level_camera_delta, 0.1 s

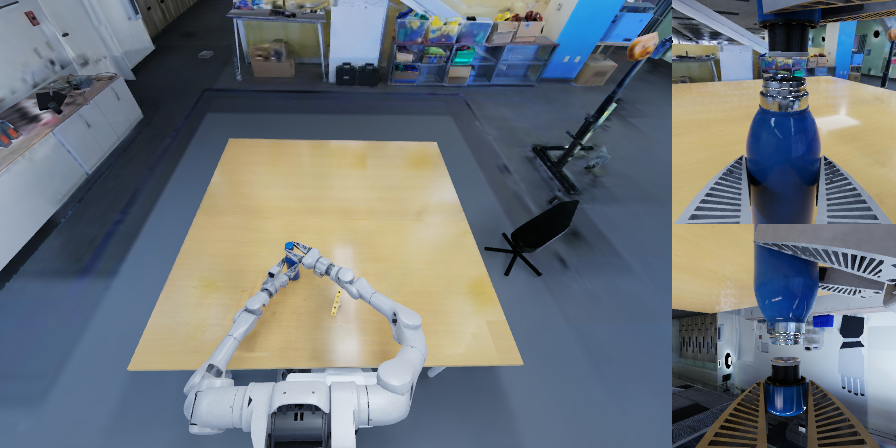R -200 1113 779, -81 10 57, -57 1 -82, 43. L -205 1255 785, 37 27 89, 92 -1 -39, 73. Camera 1401, 2 77 64, 100 -2 0

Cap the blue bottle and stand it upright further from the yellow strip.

R500502500499500501488 L500500500500500500481
